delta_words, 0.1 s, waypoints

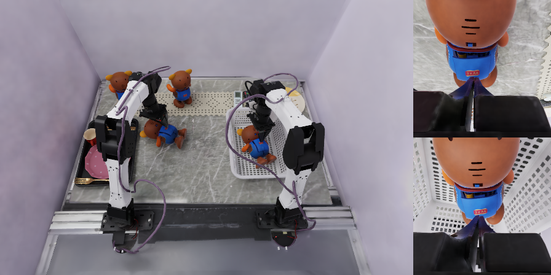R 243 825 485, 2 100 -6, 95 0 32, 2. L -173 834 558, 6 100 -4, 32 2 95, 2. Camera 948, 1 86 51, 100 -2 0

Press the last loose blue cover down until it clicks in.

R right 1 down 11 near 1 tipaway 0 open 1 L left 2 down 1 near 4 tipaway 1 cw 3 open 1
